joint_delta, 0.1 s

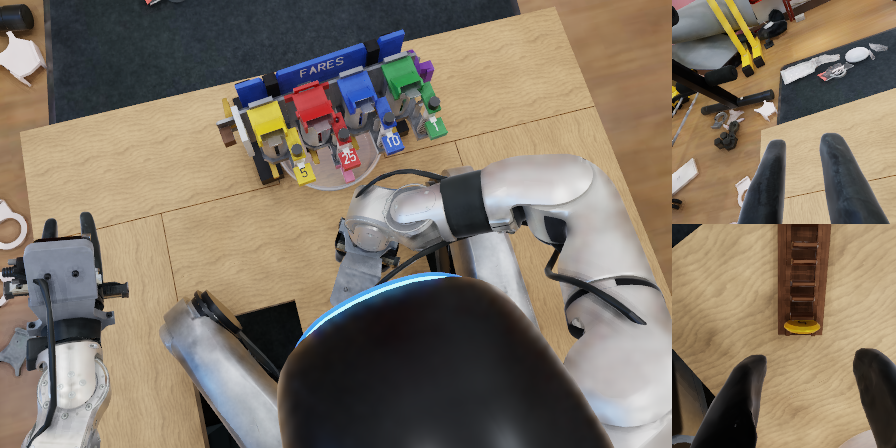R joints -73 -34 84 3 -11 18 58, 211 -44 232, -9 9 -99, 64 76 1, 48. L joints 8 87 5 -21 -57 1 16, 329 244 425, 96 -10 -26, -20 -90 -39, 20. Camera 118 34 942, 21 -9 -97, -38 -92 0

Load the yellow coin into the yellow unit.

R502500502496501497499499 L500500500500500500500501
